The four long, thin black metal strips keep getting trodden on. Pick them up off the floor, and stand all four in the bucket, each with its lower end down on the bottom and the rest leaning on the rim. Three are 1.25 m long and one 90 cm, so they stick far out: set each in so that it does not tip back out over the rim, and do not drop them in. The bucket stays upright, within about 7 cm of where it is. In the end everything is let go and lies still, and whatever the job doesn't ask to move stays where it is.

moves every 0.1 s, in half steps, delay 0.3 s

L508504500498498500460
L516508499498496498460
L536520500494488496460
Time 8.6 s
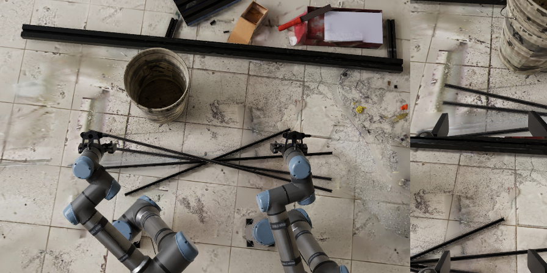C578 R599995345501588548600499500087 L404994344502588548600498499088

L554532499492482494490
L582548498487474489464
L604562497485466487478
L630576496481460485492
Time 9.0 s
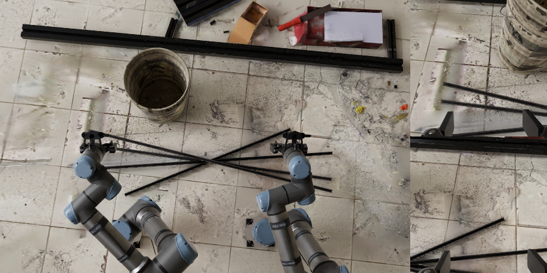C578 R599995345501588548600499500087 L406996344502589546600497502064

L648588497479454483494
L660594496477450483500
L668600494477446485500
L673602492477446485500
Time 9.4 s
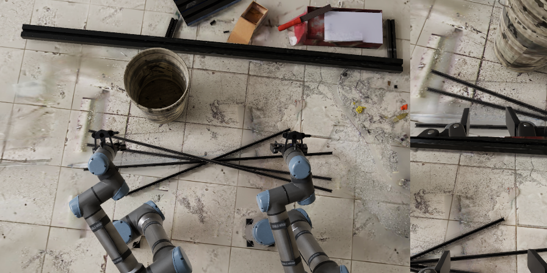C578 R599995345501588548600499500087 L419999344501592540598492517042

L675604492477444487500
L677604491479444487500
L677604491479444489500
L677604489481444489500
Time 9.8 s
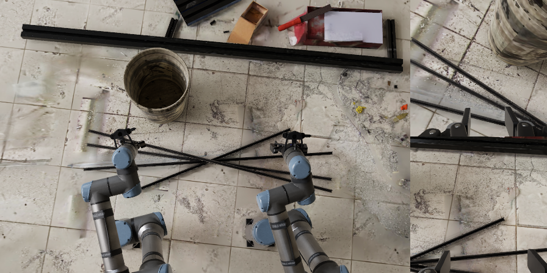C578 R599995345501588548600499500087 L440999343499595531591488539042

L679602489481444489500
L679602489480444491500
L679600489480444491500
L679602489480444493500
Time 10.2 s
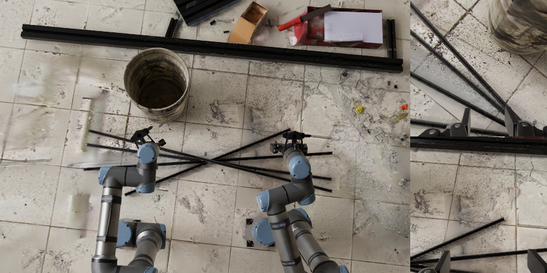C578 R599995345501588548600499500087 L461999342498598522579488560042

L679604487482444493500
L677606487482444493500
L677606487482444493500
L671602486484446493500
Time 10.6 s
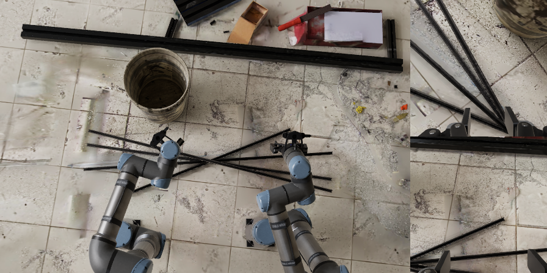C578 R599995345501588548600499500087 L482999341498599513562491578042

L663596486484448493500
L643590487488454495500
L625584488488460495500
L595576491492470498500
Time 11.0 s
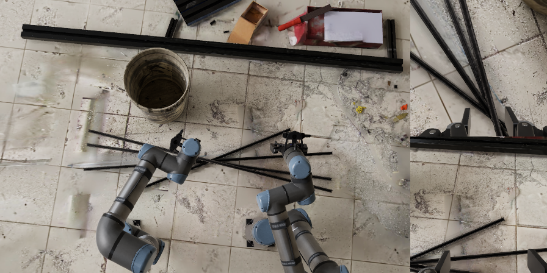C578 R599995345501588548600499500087 L503999340499600505542496590042

L568568493494478498500
L544554496496486500500
L528544497498492500500
L516530499
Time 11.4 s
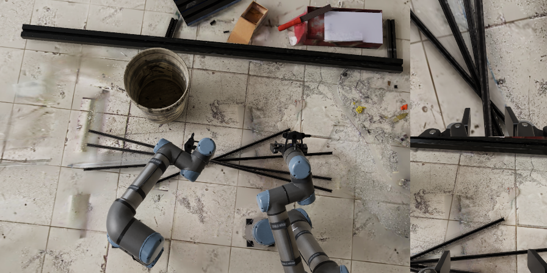C578 R599995345501588548600499500087 L517999338500600501528499596042

L510520498
L504512498
L502508498
L502506498
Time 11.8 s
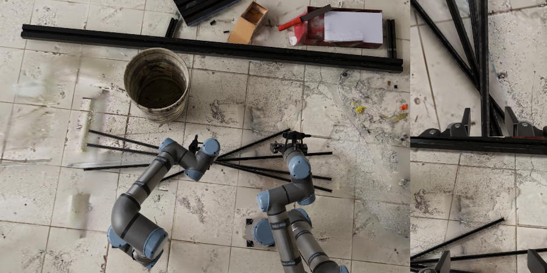C578 R599995345501588548600499500087 L520999338500600500524500597042

L502504500
hold
hold
hold
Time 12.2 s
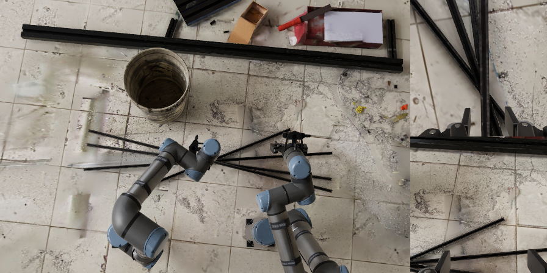C578 R599995345501588548600499500087 L520999338500600500524500597042

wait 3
L500504500
L500512500
L500532500
L500550500
L500568500
L500578500
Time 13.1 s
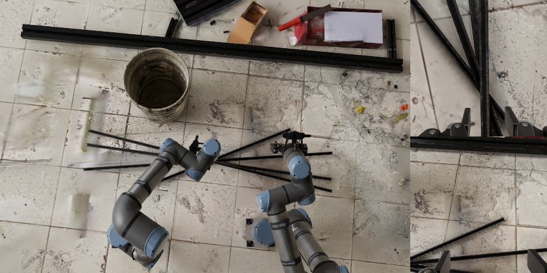C578 R599995345501588548600499500087 L520999338500600500524500597042

L498574500
L498566498
L498552498
L498538498
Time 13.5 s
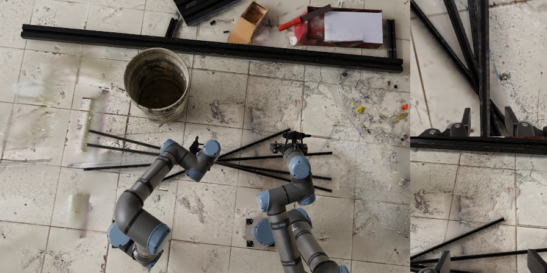C578 R599995345501588548600499500087 L520999339500600500524500597042

L498526498
L498518498
L498512498
L498508500
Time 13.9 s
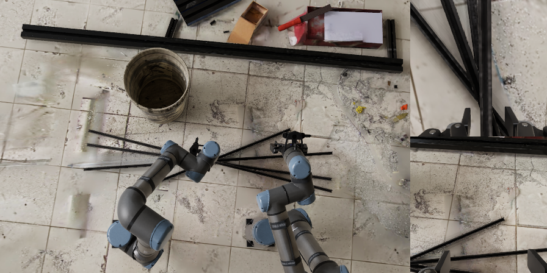C578 R599995345501588548600499500087 L520999338500600500524500597042

L498504500
hold
hold
hold
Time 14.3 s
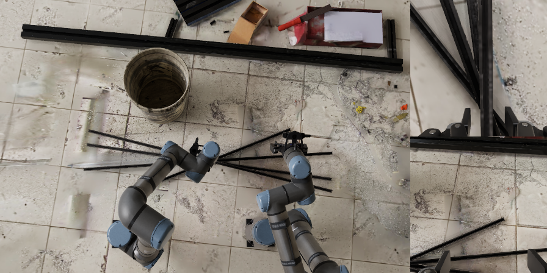C578 R599995345501588548600499500087 L520999338500600500524500597042

hold
L500500500500500500460
L500500500500500500460
L500500500500500500460
hold
L500500500500500500468
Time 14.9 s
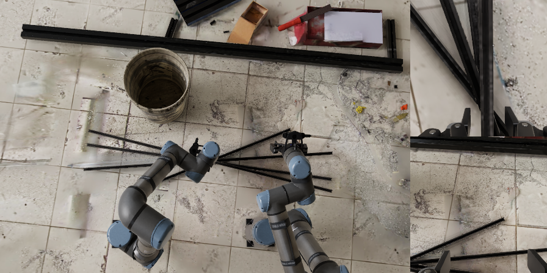C578 R599995345501588548600499500087 L520999338500600500524500597042

L500500500500500500482
L498500500500500500486
L498500500500500500486
L498490500500500500486
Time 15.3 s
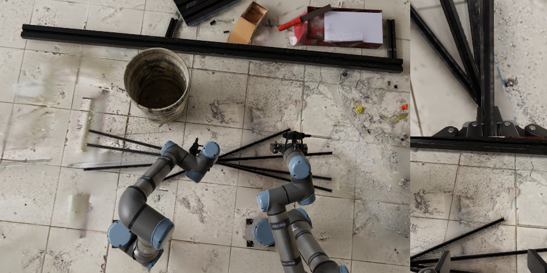C578 R599995345501588548600499500087 L520999338500600500524500597014

L498480502
L490454504502500500490
L484430509504500498490
L461398518510500498490
L439378525514500497490
L406360535520500497490
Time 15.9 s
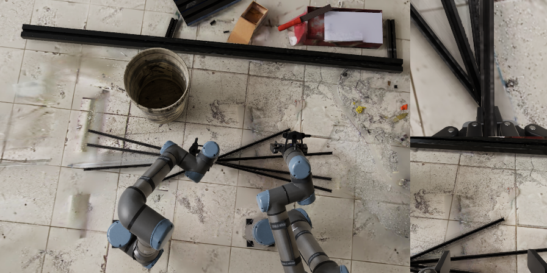C578 R599995345501588548600499500087 L519999338500600500524500597014

L382350540524500497490
L362346543528500497490
L350344545532500498490
L344344544534498498490
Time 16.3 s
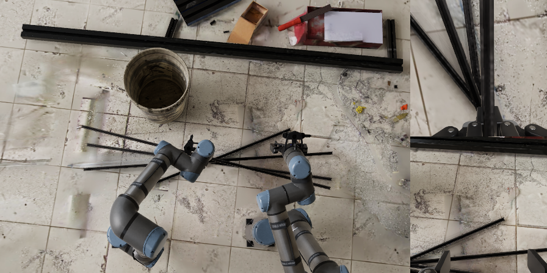C578 R599995345501588548600499500087 L511999342501600506524494597014

L342344544536498500490
L342344544536498500490
L342342544536498500490
L342342546536498500490
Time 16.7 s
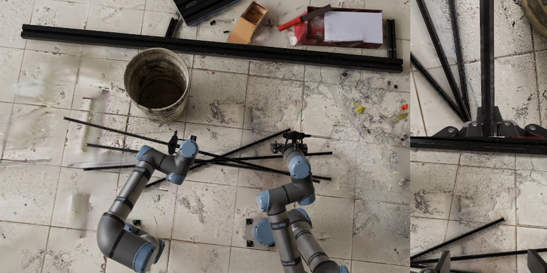C578 R599995345501588548600499500087 L493999348502598519524481595014

L342342546536498500490
L341342548536498500490
L341344550538498500490
L339344556540498500490
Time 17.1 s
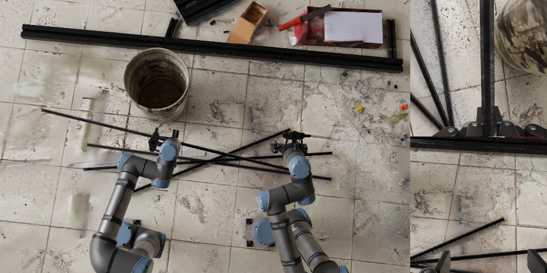C578 R599995345501588548600499500087 L474999354502594534523466591015

L339346560540498502490
L339348566542498502490
L338350572542498504490
L336356578542498504490
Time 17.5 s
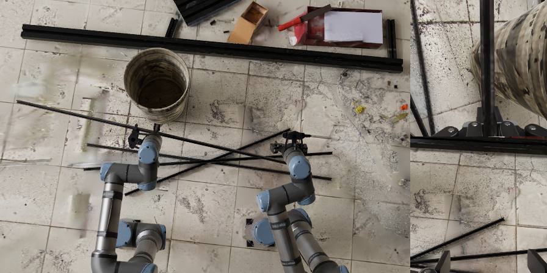C578 R599995345501588548600499500087 L455999360502588548522453585015

L336360584542498506490
L335364590544498506490
L333368596544498508490
L333374600544498508490
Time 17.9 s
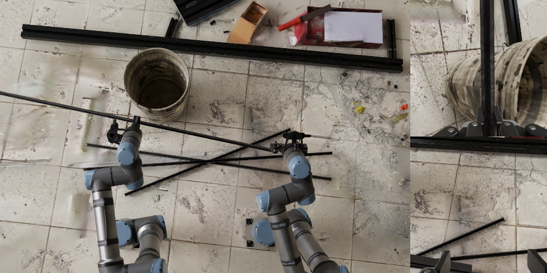C578 R599995345501588548600499500087 L435995369501578562522439576014

L331378602542498508490
L331382602542498508490
L329384602542500508490
L329384602542500508490
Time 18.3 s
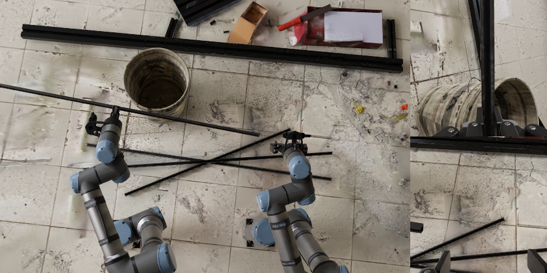C578 R599995345501588548600499500087 L415979381498566575523427565014

L327386602544500508490
L327386600544502506490
L325388600544502506490
L325388598544502508490
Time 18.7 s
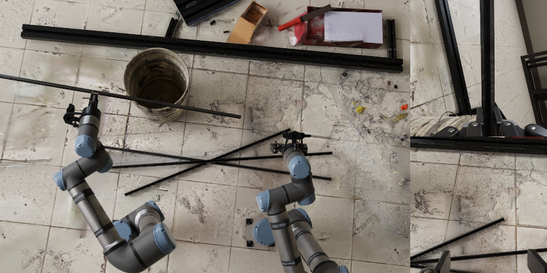C578 R599995345501588548600499500087 L395966394496552585525418551014

L323390596544504508490
L323392594544504510490
L321394591544506510490
L328402586541506512490
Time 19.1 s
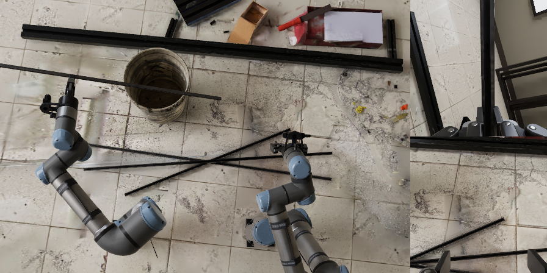C578 R599995345501588548600499500087 L374952406495535593527411535014

L334408580539506514490
L352420571535506514490
L369432562531506514490
L395446549525504513490
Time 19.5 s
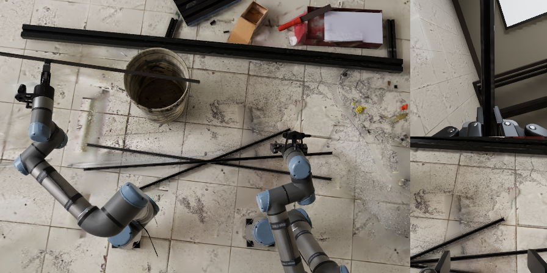C578 R599995345501588548600499500087 L352940417496518598532407518014

L416458540521504511490
L439470527516502509490
L455476520512502507490
L471484513508502504490
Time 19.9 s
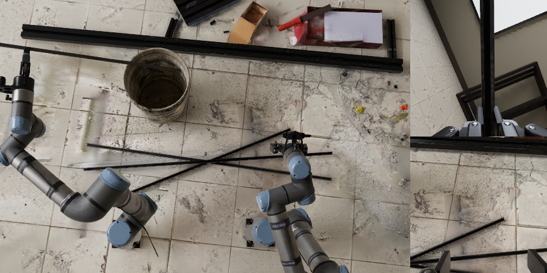C578 R599995345501588548600499500087 L337932425498505600537407506014

L482488509
L490492506
L496494504
L498496502
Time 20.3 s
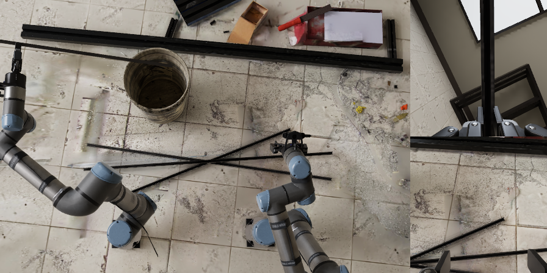C578 R599995345501588548600499500087 L332930427498501600540408501014

hold
hold
hold
hold
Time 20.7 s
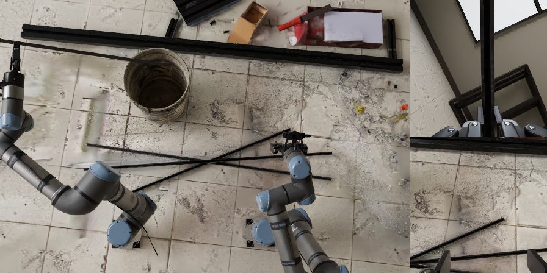C578 R599995345501588548600499500087 L331929427499500600540408501014

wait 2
R494506500498504502460 L506496498500500502490
R488512501498506502460 L512492499500500506490
R472528501494514506460 L532478500499500514490
R460544502492522508490 L548466500499500522490
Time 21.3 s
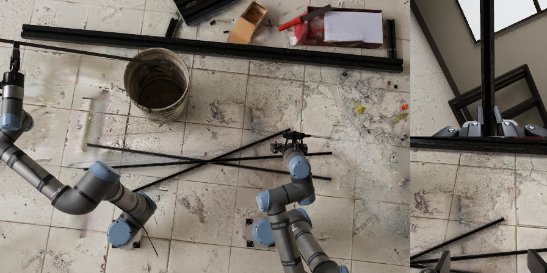C578 R599995345501588548600499500087 L331929427499500600540408501014

R436568501487534513466 L576454500501500530490
R418586502483544517481 L598446501500500538490
R398604501479556519494 L618448500500500542490
R382618498477564521494 L630452500500500544490
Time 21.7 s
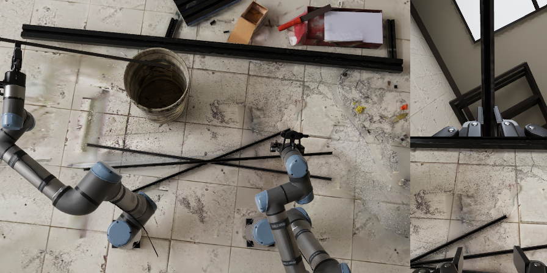C578 R595999346501589545600502493047 L335926427499500600546411501014

R370626496475570521500 L640466501500500544490
R364632493475574521500 L644478501500500542490
R360634489475574519500 L646498501498498540490
R358634487477576517500 L646514499498498538490
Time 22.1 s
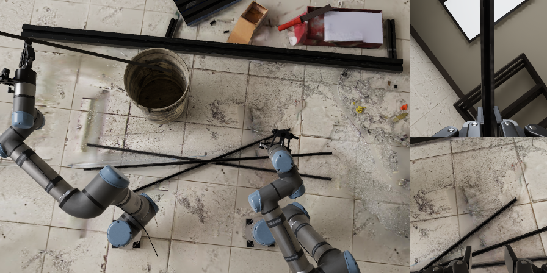C578 R582999346503593537595509469042 L349920428499500600561420501014

R355632483477576517500 L644536499498500536490
R353630481477578517500 L640552499500500534490
R353630479477578517500 L632570498501500530490
R351630479479578515500 L624582498501500526490
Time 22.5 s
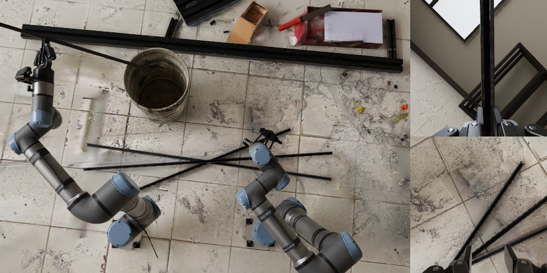C578 R565999345505596526579512440042 L366921428498500600573432501014

R353630477479578515500 L614596500501500522490
R353632475479578513500 L606604499499500520490
R359626475479574513500 L598614499499500516490
R365618475481570511500 L592620498499500514490
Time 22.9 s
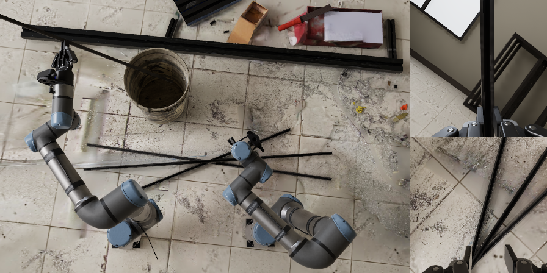C578 R547999343505599515555510417042 L382929428498500600581441501014

R383608478484562509500 L580614498499500512490
R397600479486554509500 L570608497500500508490
R423588484488542507500 L554592497500500506490
R443578487492530506500 L542580498
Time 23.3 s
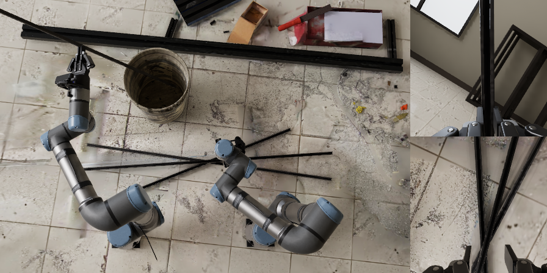C578 R530999340503600506527505404042 L393943429499500600584446501014

R464562490494520504500 L530560499
R478550493496512502500 L522546499
R488534495498506500500 L514530501
R494524498 L510520500
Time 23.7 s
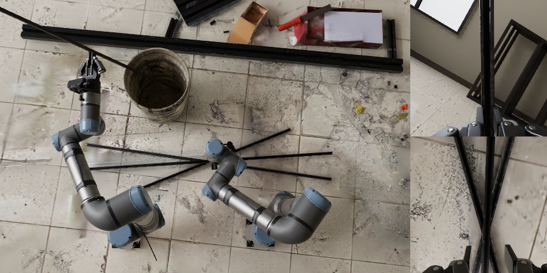C578 R522999339500600501511501401042 L399953428499500600585448501014

R498514498 L506514500
R500508500 L504508500
R500506500 L502506500
L500504500
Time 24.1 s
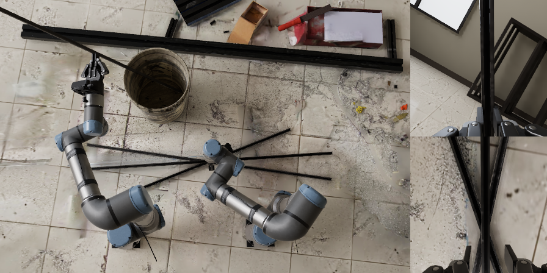C578 R520999338500600500508500400042 L401957428499500600586448501014

hold
hold
hold
hold
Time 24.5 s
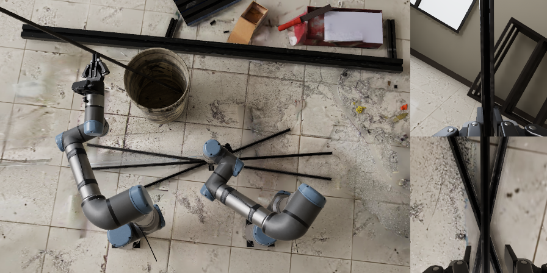C578 R520999338500600500508500400042 L401957428499500600586448501014

hold
R500502500 L500500500500500500530
R498506500 L500500500500500500530
R498518500 L500500498500500500530
R498530500 L500500498500500500530
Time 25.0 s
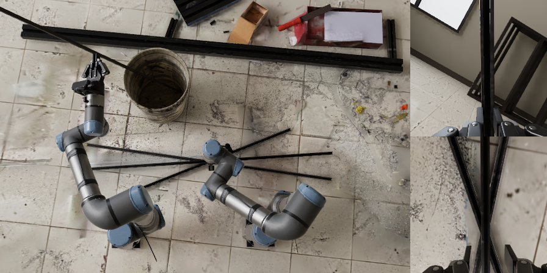C578 R520999338500600500508500400042 L401958428499500600586449501014

R496546500 L500500490500500500525
R496560500 L501498482500500500510
R496564498 L502498460
R498562498 L501496442
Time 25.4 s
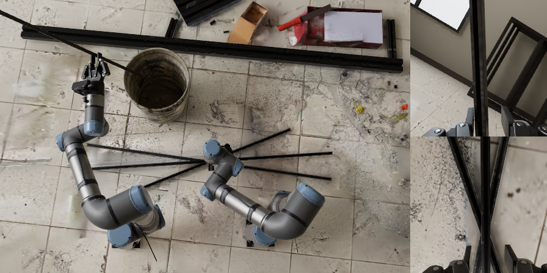C578 R520999338500600500508500400042 L401958428498500600586448502045

R500554498 L502496424
R500544500 L502498410
R500534500 L502498416
R500524500 L502498422
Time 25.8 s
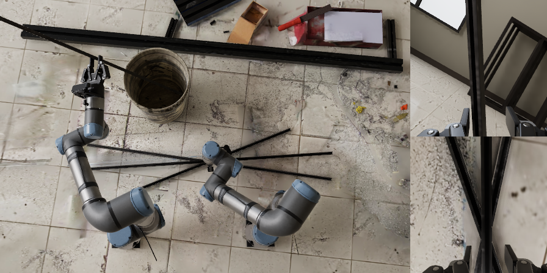C578 R519999338500600500508500400042 L401958423498501600586448502044

R500516500 L503498440
R500510500 L502498456
R500506500 L501498470
L501498480
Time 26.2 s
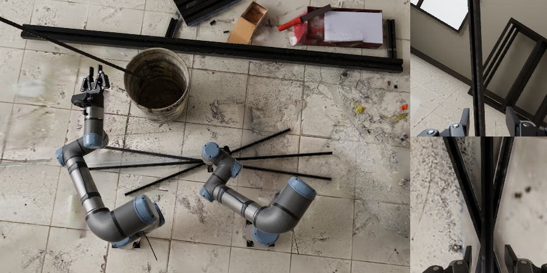C578 R519999338500600500508500400042 L401958414498500600586448502044

L501498488
L500498492
L500498496
hold
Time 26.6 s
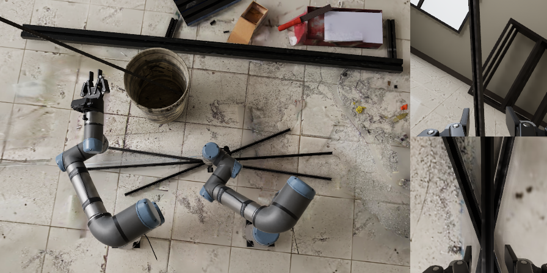C578 R519999338500600500508500400042 L401958410498500600586448501044

hold
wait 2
R500500500500500500460
R500500500500500500460
R502500500500500500460
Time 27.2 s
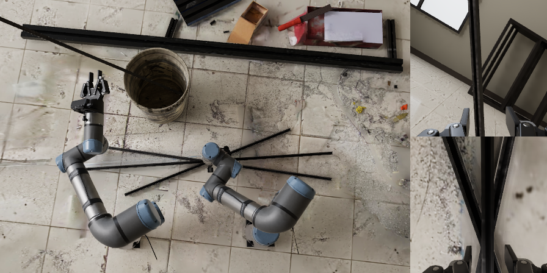C578 R519999338500600500508500400042 L402957410499500600586449501044

hold
R502500500500500500470
R502500500500500500485
R502500500500500500485
